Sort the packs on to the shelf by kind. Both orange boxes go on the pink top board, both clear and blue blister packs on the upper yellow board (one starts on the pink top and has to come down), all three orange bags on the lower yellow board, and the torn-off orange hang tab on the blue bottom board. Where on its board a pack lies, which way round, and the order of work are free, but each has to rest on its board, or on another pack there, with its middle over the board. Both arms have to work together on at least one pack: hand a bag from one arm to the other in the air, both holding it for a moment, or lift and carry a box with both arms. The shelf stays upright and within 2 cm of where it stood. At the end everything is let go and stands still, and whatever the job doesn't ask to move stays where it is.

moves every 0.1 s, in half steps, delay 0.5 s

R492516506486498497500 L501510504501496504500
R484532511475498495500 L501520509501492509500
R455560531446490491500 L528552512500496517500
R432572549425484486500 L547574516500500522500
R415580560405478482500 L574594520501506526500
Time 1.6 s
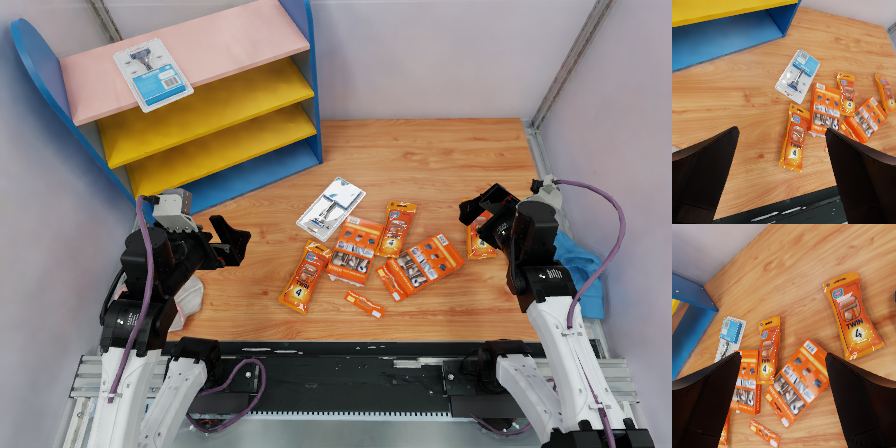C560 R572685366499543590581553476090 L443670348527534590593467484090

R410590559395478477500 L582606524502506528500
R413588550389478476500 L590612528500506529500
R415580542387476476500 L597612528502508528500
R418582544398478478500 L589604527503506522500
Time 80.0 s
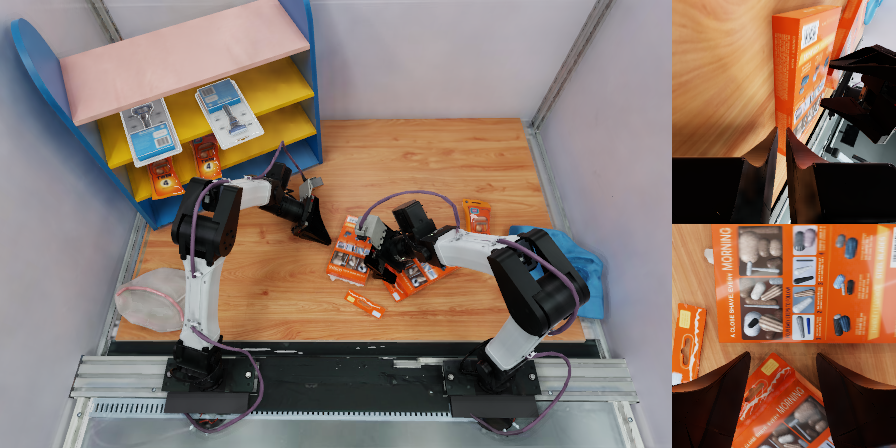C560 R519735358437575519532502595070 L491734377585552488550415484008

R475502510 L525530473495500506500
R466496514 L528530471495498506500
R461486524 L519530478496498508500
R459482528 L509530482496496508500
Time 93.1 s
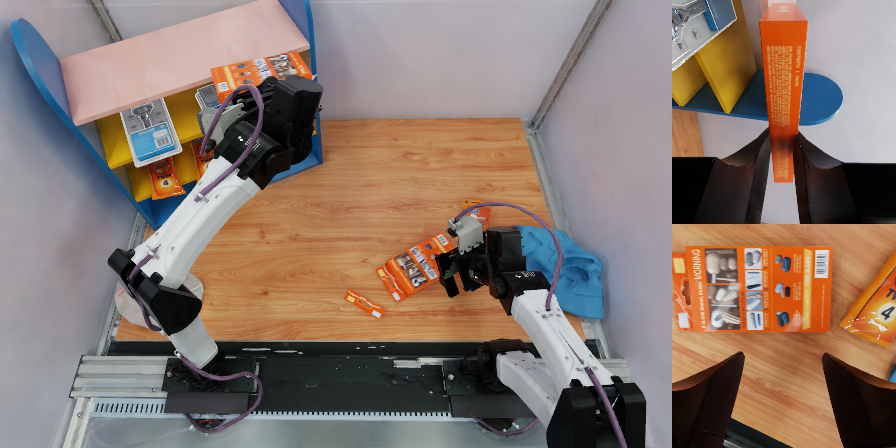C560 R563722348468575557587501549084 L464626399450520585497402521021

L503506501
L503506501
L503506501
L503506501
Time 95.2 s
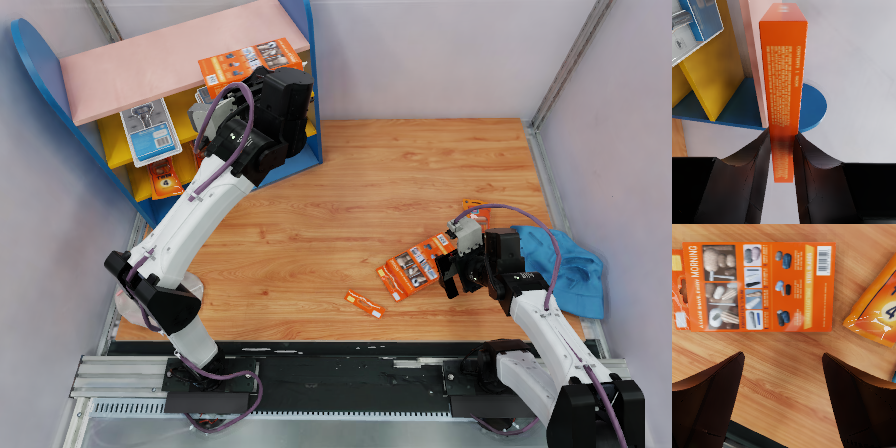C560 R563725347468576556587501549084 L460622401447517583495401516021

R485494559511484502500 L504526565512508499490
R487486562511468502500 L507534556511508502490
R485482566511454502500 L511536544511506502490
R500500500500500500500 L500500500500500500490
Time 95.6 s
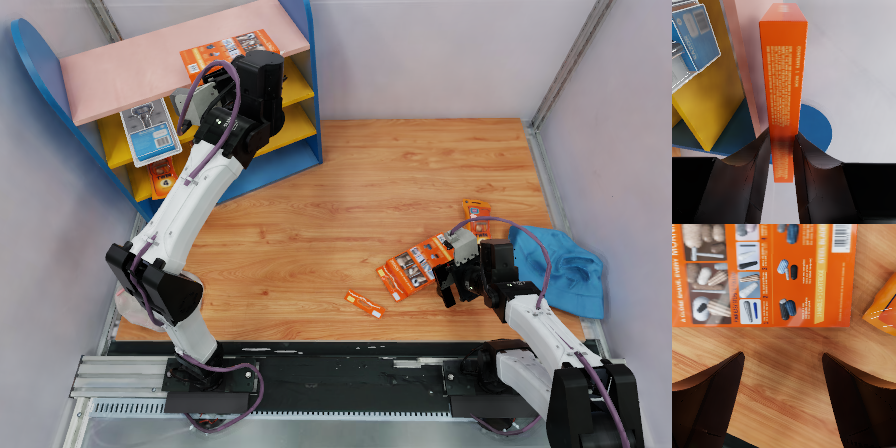C560 R563734345468578554587502548084 L449625413444518581495402518021

R500500500500500500500 L500500500500500500490
R502504472502512499500
R501502477497506499500
R503504491494504499500
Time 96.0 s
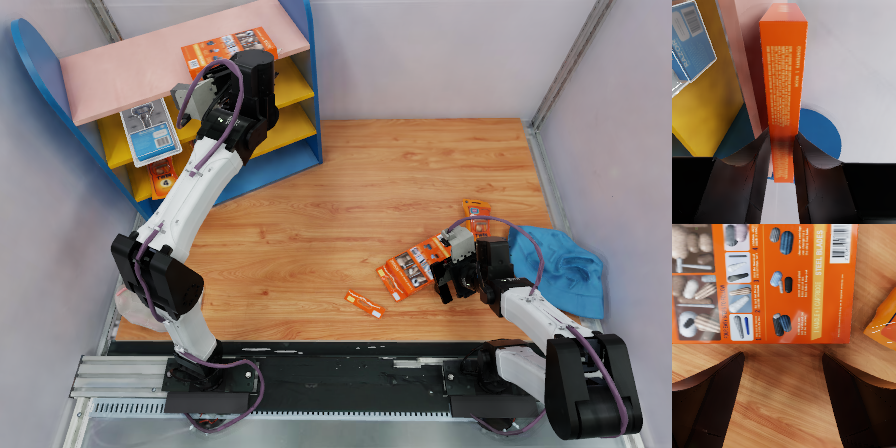C560 R563736348467577555587502549084 L447630420446515583496401515021

R500506490493502497500
R500506490493500497500
R502504492493500497500
R502504492
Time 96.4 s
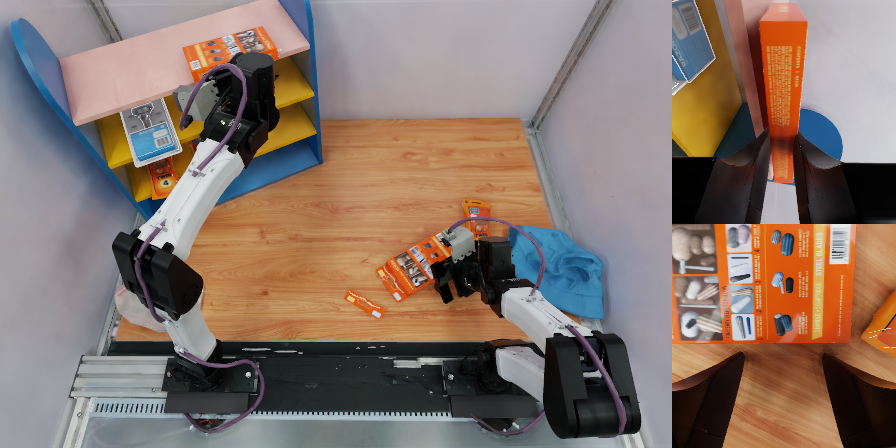C560 R563736349466575556587502550084 L447630421446514583495401514020

R501502494
R501502494
R502502496
R501502494
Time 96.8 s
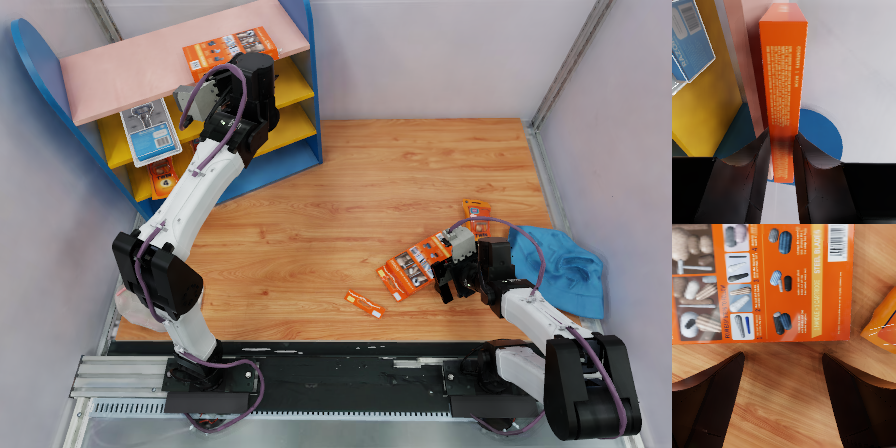C560 R563737349467576556587502549084 L447630421446514583495401514020

R501502494
R502502496
R501502497
hold
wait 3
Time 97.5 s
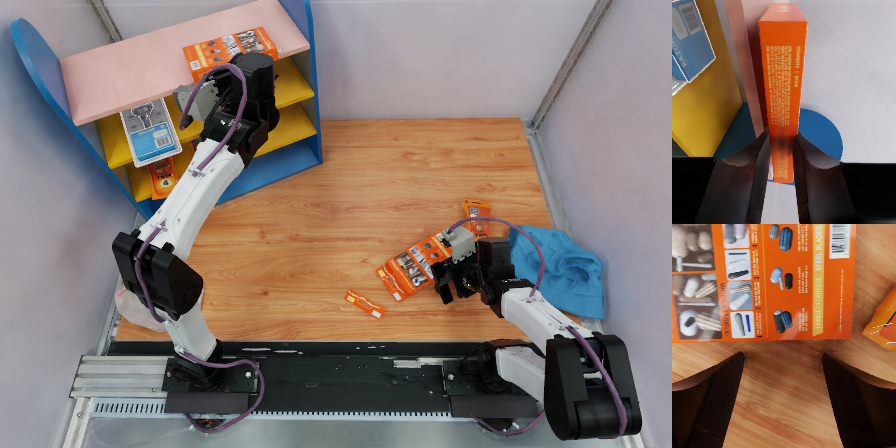C560 R563737349467577555587502549084 L447630421446514583495401514020

hold
R499488496506502501500 L503500505501502502490
R499476496510504500500 L508502512503502501490
R495476503510500500500 L511504516506504501490
R490480521511498502500 L516506523508506502490
R489492534507490503500 L516510523508506502490
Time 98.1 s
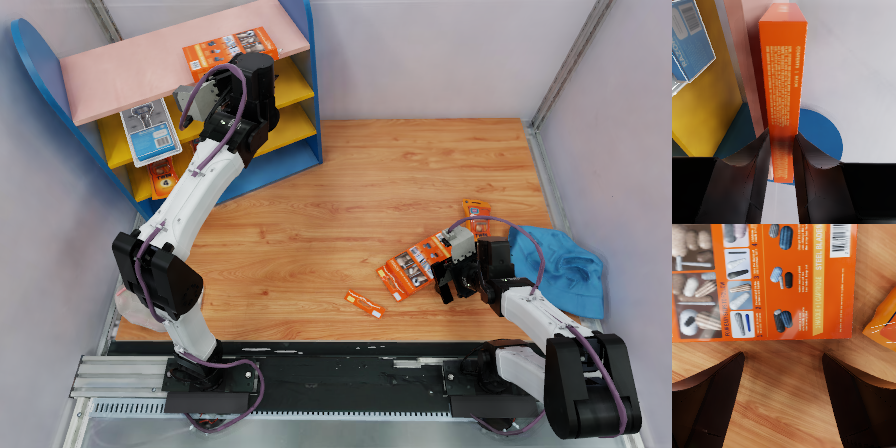C560 R563737349467577555587502549084 L447630421446515583495401514020

R488490547507482503500 L515516521507504500490
R485476563515470504500 L511518519506504498490
R484476565517460508500 L510514518506502498490
R484476565520454508500 L509514516506502498490
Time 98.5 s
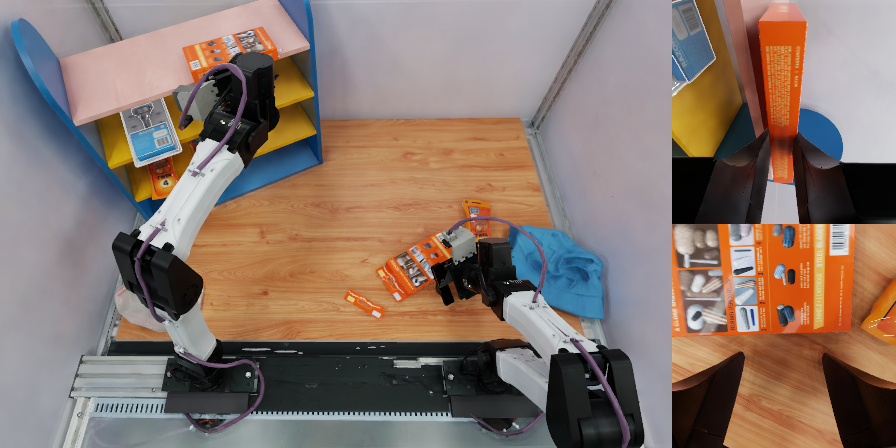C560 R563735347468577555587501549084 L447630421446514583496401514020

R481476564520448508500 L507512514506502498490
R500500500500500500500 L500500500500500500490
R500500500500500500500
R503502479501512497500
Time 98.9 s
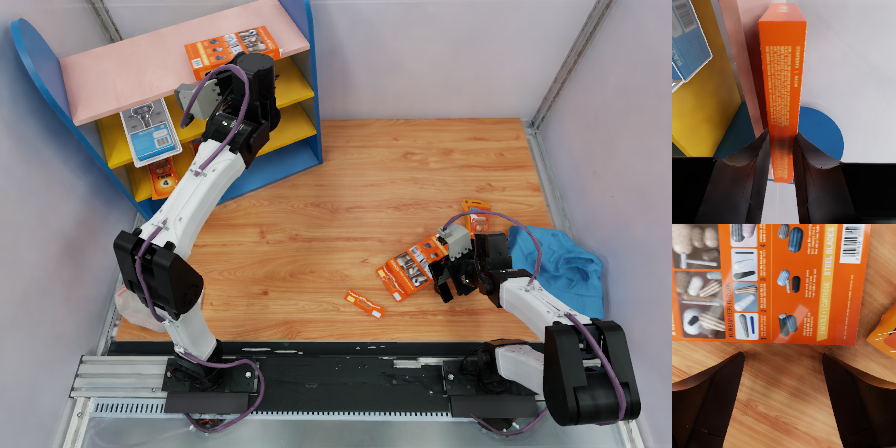C560 R562737349465580548584503555083 L448630422447513584497401513020

R501502484500506500500
hold
hold
hold
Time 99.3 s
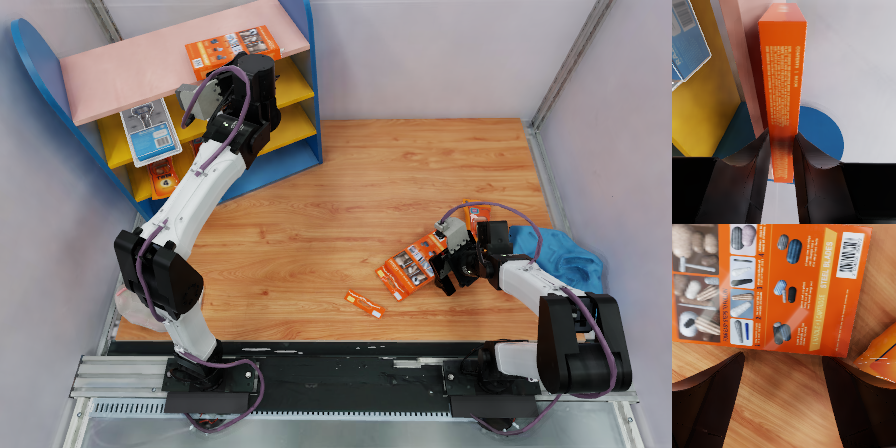C560 R563737353461581544579504561083 L448631422447512584497401513020

hold
hold
hold
hold
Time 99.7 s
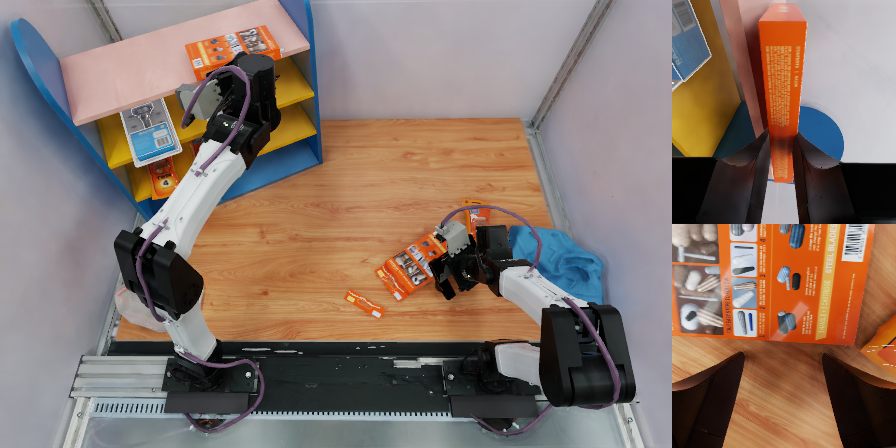C560 R563737350463582544580504559083 L448631422447512584497401513020

hold
hold
hold
hold
hold
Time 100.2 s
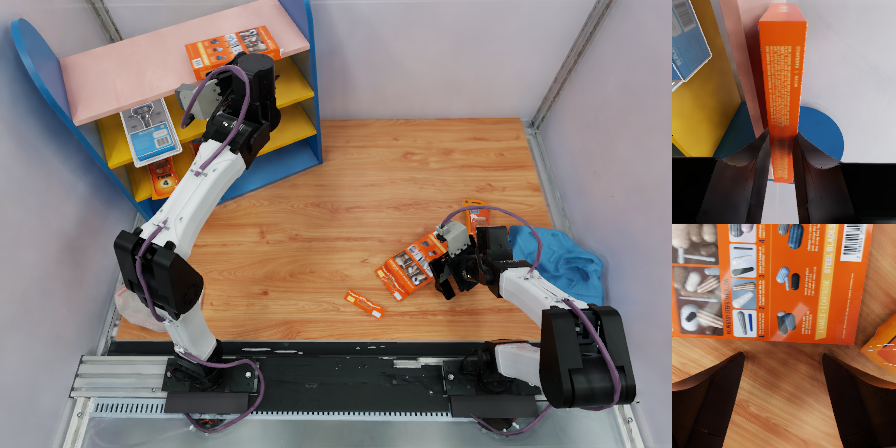C560 R563737350464581545581504559083 L448630422447513584497401513020

hold
R499490498 L502502506503500498490
R499478498 L505504511506502498490
R499476498491502494500 L506508513506502498490
R499472503483502485500 L507512514506502498490
R501478512477504477500 L507514514506502498490
R500484517474502472500 L506512513506502498490
R502494513474504472500 L506512513
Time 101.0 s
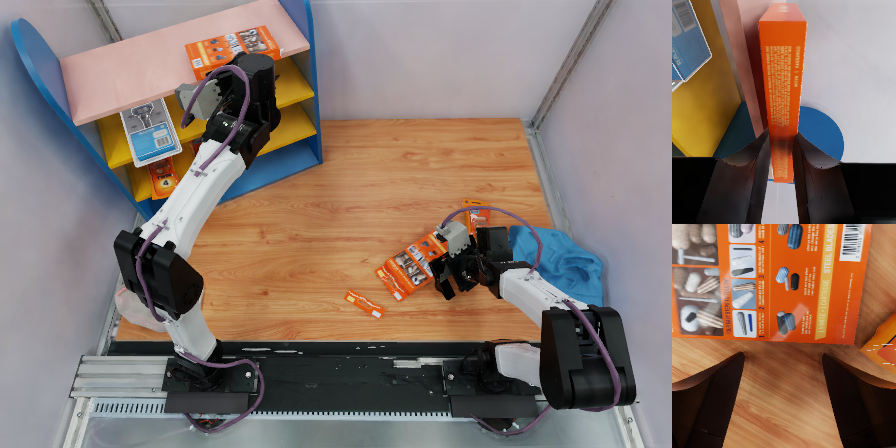C560 R563737350464581545581504558084 L448630422447513584497401513020

R507496510475504474500 L505512511
R506490513486504480500 L505510511
R506486515497502488500 L505510511
R501484516503500493500 L504508509
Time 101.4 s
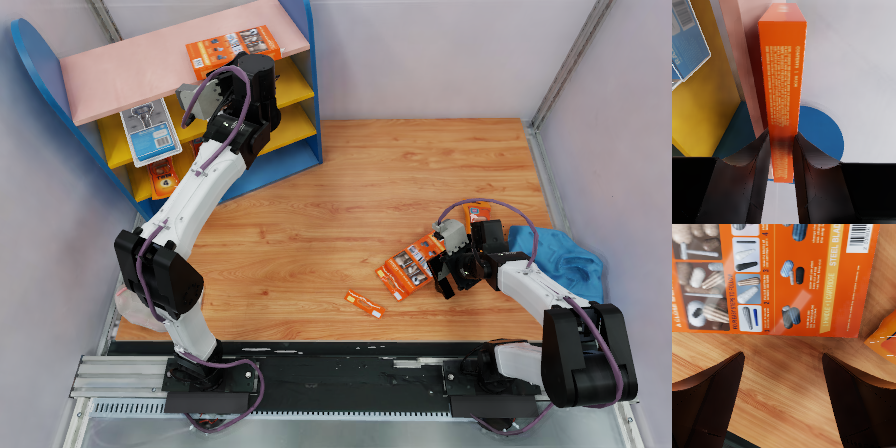C560 R562735349469587537582505557084 L448631422447512584497401513020

R499482520 L503508508
R497480521506498498500 L501506504
R496480522506496498500 L499506503
R495482521506496498500 L498504501
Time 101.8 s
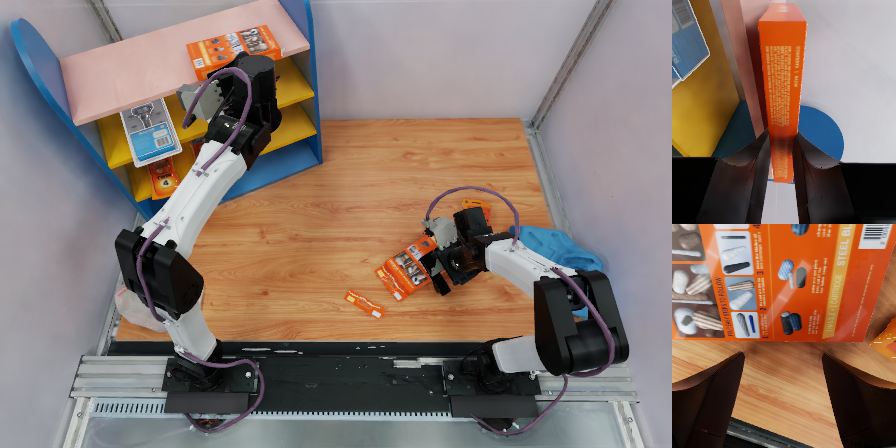C560 R563737348479595525584504555084 L448631423447511584497401512020

R494488516 L498504501
R497496507 L498504501
L498504501
hold
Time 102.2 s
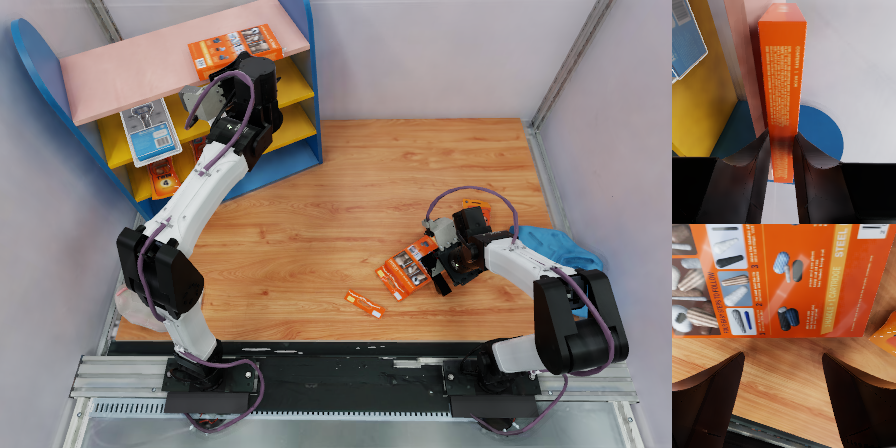C560 R564736348482595525584502554084 L449631424448510585497401510020

L500504500
hold
hold
hold
